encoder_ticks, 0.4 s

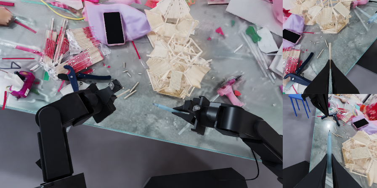R joints -20 -8 49 -98 -6 17 62, 350 207 129, 43 68 -59, 90 -37 22, 11. L joints 16 -54 0 76 34 -73 -32, 415 402 119, 46 -54 -70, -86 -46 -20, 3. Camera 152 368 699, 42 -9 -90, -10 -99 5
1815,1956,2609,938,1985,2242,2751,11,2227,1439,2044,2917,2440,1221,1686,3

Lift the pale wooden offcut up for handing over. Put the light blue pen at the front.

1704,1911,2683,1238,1954,2274,2549,0,2233,1431,2024,2913,2437,1236,1700,0
